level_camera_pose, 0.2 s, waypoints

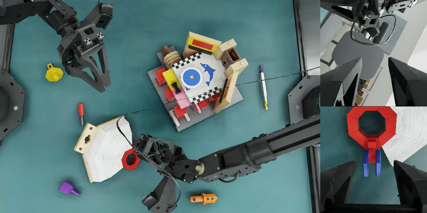R -23 733 47, -61 75 25, -68 -66 32, 45. L -107 577 176, 59 22 -78, 48 -87 11, 29. Camera 784, 3 98 21, 100 -3 0
R494683262439575525432434532045 L473644294559522422548413511029

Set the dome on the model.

R494684262439575526432434532045 L473644294558522422548413511030
